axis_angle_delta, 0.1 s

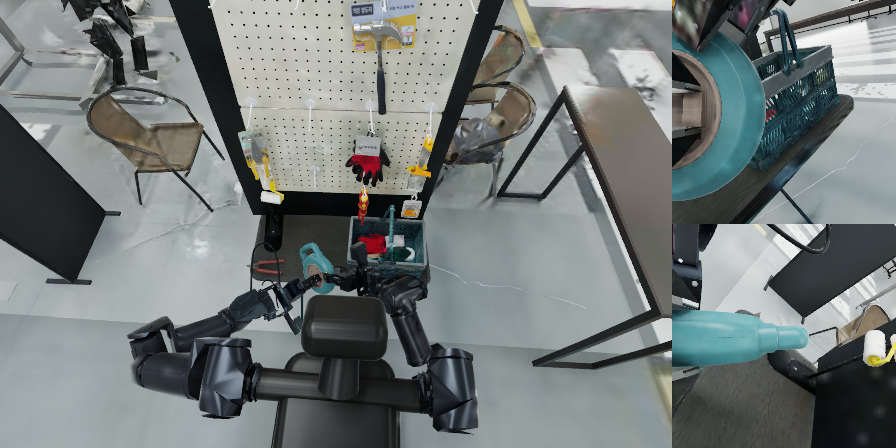R 409 48 237, 41 73 -55, 62 -67 -42, 43. L 395 103 200, 61 -68 -41, -8 46 -88, 26. Camera -101 -5 1374, 53 3 -85, 6 -100 0

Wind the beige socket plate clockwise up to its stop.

right position: 0.0 0.0 0.0; gripper: 0.0
left position: 0.0 0.4 -0.6; rotation: 0.61 -0.67 -0.42 27.2; gripper: 0.0
